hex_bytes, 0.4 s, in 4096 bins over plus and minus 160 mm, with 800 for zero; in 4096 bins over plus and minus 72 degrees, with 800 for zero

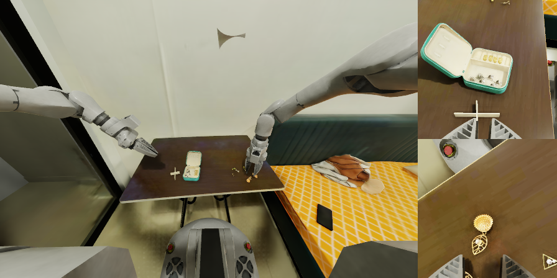R 260 534 494, 0 100 0, -87 0 48, 32. L -279 387 478, 60 79 12, 19 0 -98, 10. Base. Camera 580, 1 52 85, 100 -1 0

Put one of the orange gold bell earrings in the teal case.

81E7ED82280A7FC7FBBBA800800800800800800E96800800800
